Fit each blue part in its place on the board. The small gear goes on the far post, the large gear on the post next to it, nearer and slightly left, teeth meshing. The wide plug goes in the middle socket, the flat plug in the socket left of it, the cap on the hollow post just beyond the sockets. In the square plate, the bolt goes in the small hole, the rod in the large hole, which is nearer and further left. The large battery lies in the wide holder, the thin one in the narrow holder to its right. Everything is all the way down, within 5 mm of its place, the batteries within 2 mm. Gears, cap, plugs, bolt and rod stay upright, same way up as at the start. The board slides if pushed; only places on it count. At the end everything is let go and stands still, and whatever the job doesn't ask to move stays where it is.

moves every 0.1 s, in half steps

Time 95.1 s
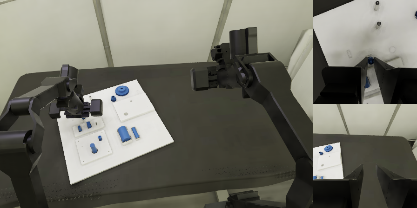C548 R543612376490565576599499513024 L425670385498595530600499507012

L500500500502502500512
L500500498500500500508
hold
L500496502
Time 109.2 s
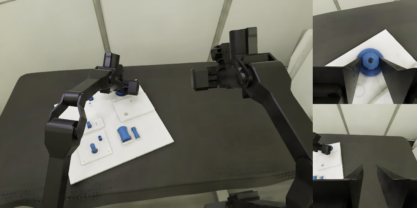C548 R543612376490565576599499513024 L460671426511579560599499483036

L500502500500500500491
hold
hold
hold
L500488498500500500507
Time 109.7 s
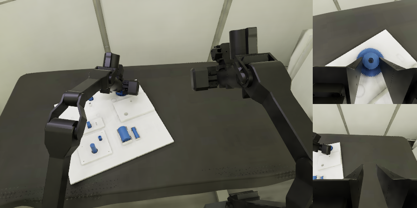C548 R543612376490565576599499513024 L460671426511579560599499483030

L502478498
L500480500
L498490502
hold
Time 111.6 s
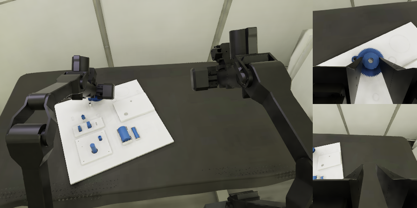C548 R543612376490565576599499513024 L433663410503579561600499496031

L444496446500492500500
L466500464
L488498486
hold
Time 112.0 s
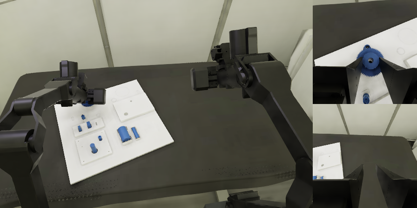C548 R543612376490565576599499513024 L428663404502579561600499498031

hold
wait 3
L500506498
L500512498
L500516498500498500500
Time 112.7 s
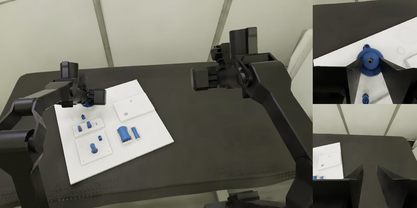C548 R543612376490565576599499513024 L428664404502579561600499498031

L500514500
L500512500
L500510498
L500510498
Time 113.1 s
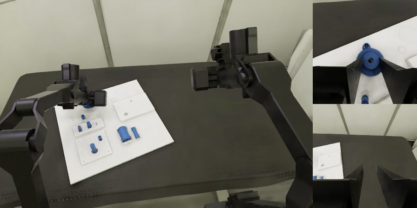C548 R543612376490565576599499513024 L428666404502579561600499498031

L500508500
L498510500
L500510500
L500510500
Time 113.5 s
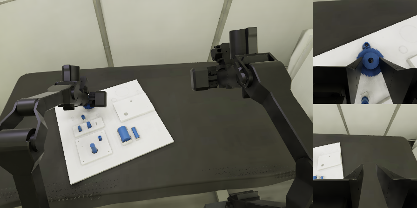C548 R543612376490565576599499513024 L428667404502579562600499498031

L500510500
L500512500
L500512500
L498508500
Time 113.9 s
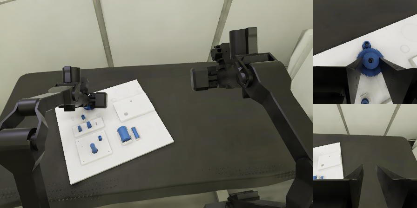C548 R543612376490565576599499513024 L428668404502579561600499498031

L500510500
L500508500
L500510500
L500510500
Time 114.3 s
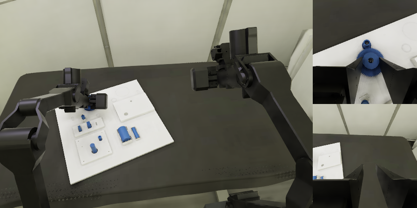C548 R543612376490565576599499513024 L428670404502579561600499498031

L500506500
hold
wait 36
L500500500500500500514
L500498500500500500511
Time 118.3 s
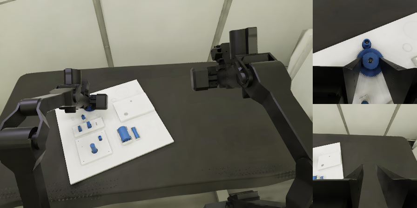C548 R543612376490565576599499513024 L428671404502579561600499499041

L500500500500500500506
hold
hold
hold
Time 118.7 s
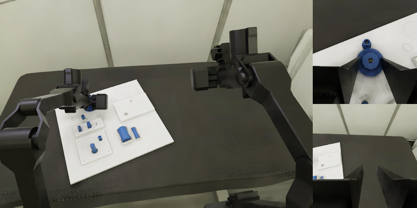C548 R543612376490565576599499513024 L428671404501579561600499499042

hold
hold
L500490500
L500482498
L500476500
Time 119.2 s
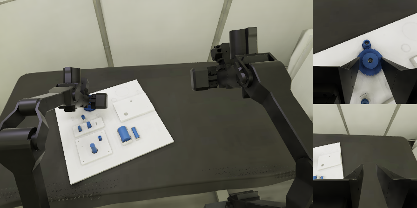C548 R543612376490565576599499513024 L428669404501579561600499499042

L500476500
L500486500
L498494500
hold
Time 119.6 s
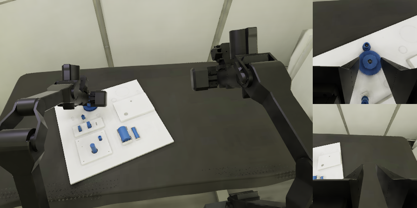C548 R543612376490565576599499513024 L428666404501579561600499499042

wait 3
L498488498
L492462486502498500500
L485426471506494499500
L478396450508492499500
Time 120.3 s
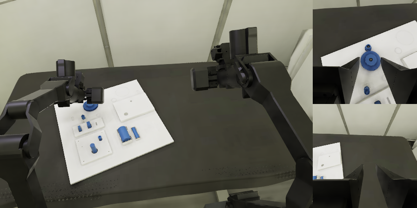C548 R543612376490565576599499513024 L427659401501578563600499500042

L473378432510490500500
L472372414510490502500
L473374398512490500500
L476384388512488500500
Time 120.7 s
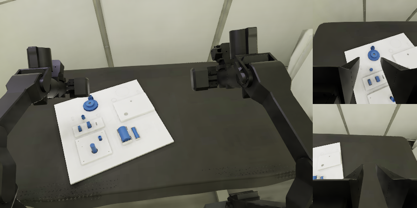C548 R543612376490565576599499513024 L421630383495572569600499508042

L483400386512490500500
L488418390510492502500
L490436403510492502500
L495456424506494501500
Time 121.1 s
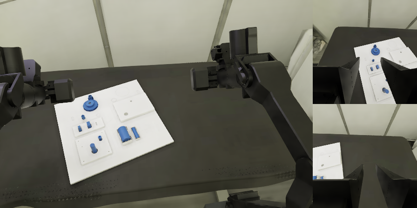C548 R543612376490565576599499513024 L418614364490567574599499514042

L498478455504496501500
L499494482
L499498496
hold
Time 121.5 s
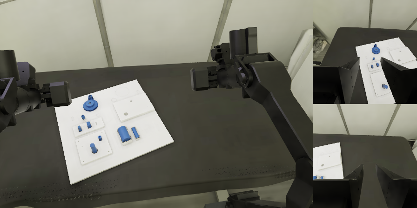C548 R543612376490565576599499513024 L418611359489565575599499515042

hold
hold
hold
hold
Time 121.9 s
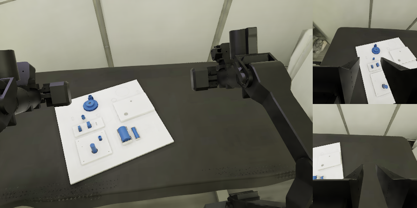C548 R543612376490565576599499513024 L418611359489565575599499515042

hold
hold
hold
hold
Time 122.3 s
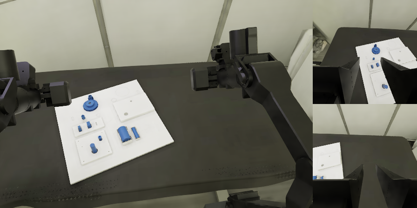C548 R543612376490565576599499513024 L418611359489565575599499515042

hold
hold
hold
hold
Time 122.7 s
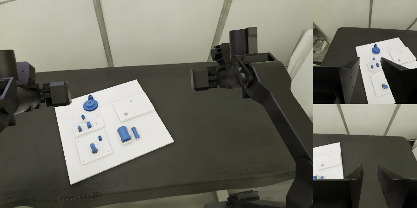C548 R543612376490565576599499513024 L418611359489565575599499515042

done
